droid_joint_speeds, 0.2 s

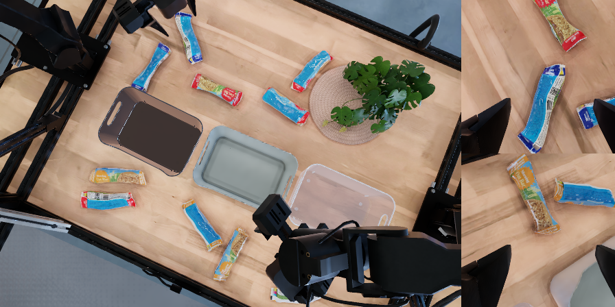R joints 27 94 65 -30 -5 -38, -191 -99 121, -31 43 -85, 46 85 26, 65. L joints 49 75 54 -58 22 77, 139 246 126, -12 -39 -92, -86 50 -10, 65. Camera -120 17 697, 9 4 -99, 41 -91 0

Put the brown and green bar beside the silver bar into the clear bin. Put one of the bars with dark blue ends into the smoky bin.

[0.17, 0.84, 1.12, -0.85, -0.04, -0.34, 0.20, -0.24, 0.39, 0.33, -0.27, -0.49, 0.23, 0.19]
